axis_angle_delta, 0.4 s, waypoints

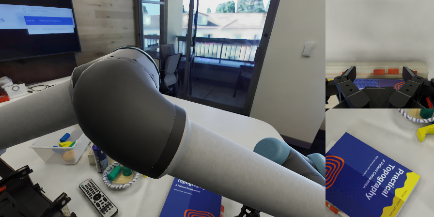R 506 -509 49, -8 57 -82, -99 -14 0, 85. Camera 77 -486 593, 78 44 -44, 49 -87 0

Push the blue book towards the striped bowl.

position: 0.1 1.0 -2.3; rotation: -0.45 -0.33 0.83 0.3
